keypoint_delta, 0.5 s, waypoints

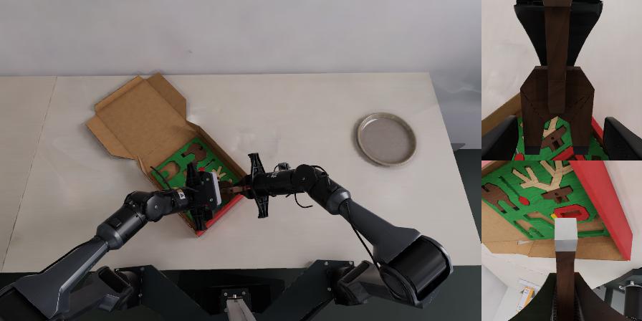R -2 792 236, -69 71 13, 15 31 -94, 10. L -64 771 216, 58 74 33, 15 31 -94, 67. Camera 956, 0 93 37, 100 0 0

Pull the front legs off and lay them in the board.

R500500500501502491498496509 L502501502501498505501500496
